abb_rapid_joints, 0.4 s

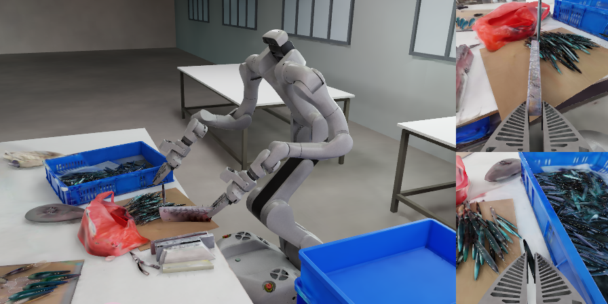R joints -58 -19 -8 -120 52 -61 -45, 538 -221 51, 65 -6 -76, -8 -100 1, 12. L joints 87 19 -1 -136 -3 51 -18, 410 172 42, 65 -29 -70, -41 -91 0, 26. Base. Camera 1011 1639 895, -40 -85 -34, -91 42 0
T_ROB_R: MoveAbsJ [-57.9,-18.6,-7.8,-120.0,52.4,-61.4,-45.4], vmax, fine, tool0;
T_ROB_R: g_MoveTo 12.2;
T_ROB_L: MoveAbsJ [86.8,19.0,-0.9,-135.9,-3.1,50.9,-17.8], vmax, fine, tool0;
T_ROB_L: g_MoveTo 25.5;
Set_base [0.0,0.0,0.0];

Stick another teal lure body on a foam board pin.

T_ROB_R: MoveAbsJ [-72.2,-6.0,-3.9,-126.4,55.0,-36.3,-37.1], vmax, fine, tool0;
T_ROB_R: g_MoveTo 0.0;
T_ROB_L: g_MoveTo 19.4;
Set_base [-0.1,0.2,0.0];
